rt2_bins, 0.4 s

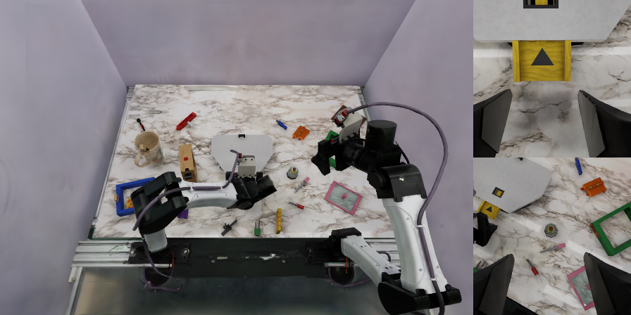R 232 -225 290, 72 40 -56, 49 -87 0, 82. L 226 11 36, 71 -1 -71, 1 -100 2, 76. Camera -162 46 951, 50 -1 -87, -1 -100 1

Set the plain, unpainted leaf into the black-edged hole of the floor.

0 128 128 128 128 128 128 0 135 128 127 129 128 129 20
